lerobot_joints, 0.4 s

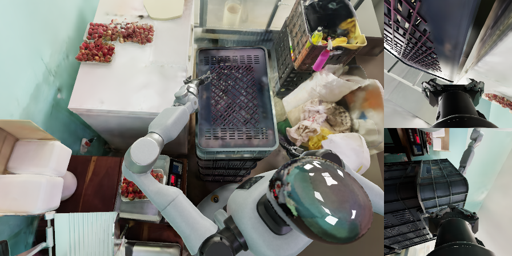R joints -143 64 48 101 -77 25 72, 148 -344 222, 93 31 18, -14 -14 98, 0. L joints 150 80 -89 -76 41 4 10, 660 -226 308, 54 -70 -47, 56 72 -42, 102. Camera 108 225 1305, 31 -22 -93, -58 -81 0
{"right_j1.pos": -142.9, "right_j2.pos": 63.7, "right_j3.pos": 48.1, "right_j4.pos": 100.9, "right_j5.pos": -76.8, "right_j6.pos": 24.7, "right_j7.pos": 72.5, "right_grip.pos": 0, "left_j1.pos": 150.2, "left_j2.pos": 79.5, "left_j3.pos": -89.0, "left_j4.pos": -76.3, "left_j5.pos": 41.4, "left_j6.pos": 3.5, "left_j7.pos": 9.7, "left_grip.pos": 100}

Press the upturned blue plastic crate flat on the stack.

{"right_j1.pos": -142.4, "right_j2.pos": 64.2, "right_j3.pos": 47.6, "right_j4.pos": 101.7, "right_j5.pos": -77.0, "right_j6.pos": 24.3, "right_j7.pos": 71.4, "right_grip.pos": 0, "left_j1.pos": 154.4, "left_j2.pos": 87.4, "left_j3.pos": -90.0, "left_j4.pos": -62.0, "left_j5.pos": 40.8, "left_j6.pos": -0.9, "left_j7.pos": 7.4, "left_grip.pos": 100}
